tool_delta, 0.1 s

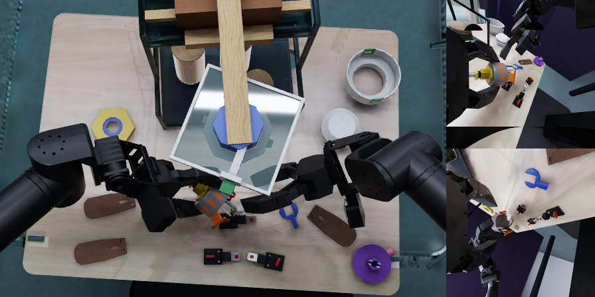R 41 1088 129, -90 39 -18, -23 -79 -56, 97. L -21 1116 128, 70 72 -7, -62 55 -55, 72. Camera 1206, 0 98 20, 100 0 0

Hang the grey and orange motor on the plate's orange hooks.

R500500500500500500501 L507493505497501504485
